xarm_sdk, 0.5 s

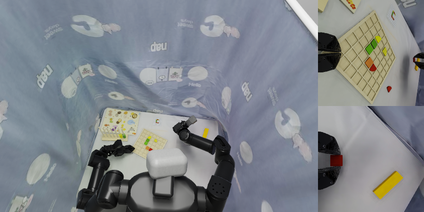R 521 -173 43, 24 -32 -92, -80 -60 1, 24. L 367 239 14, 34 -72 -61, -91 -42 -1, 0. Camera -95 15 1438, 52 3 -85, 8 -100 1
right.set_servo_cartesian([521.3, -172.8, 43.2, 179.6, -23.7, -52.8])
right.set_gripper_position(220)
left.set_servo_cartesian([367.4, 238.9, 14.5, -179.1, -52.5, -65.6])
left.set_gripper_position(0)

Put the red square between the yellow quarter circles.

right.set_servo_cartesian([511.2, -124.5, 49.4, 179.8, -24.0, -31.2])
right.set_gripper_position(0)
left.set_servo_cartesian([365.2, 240.8, 9.7, -179.9, -51.9, -64.6])
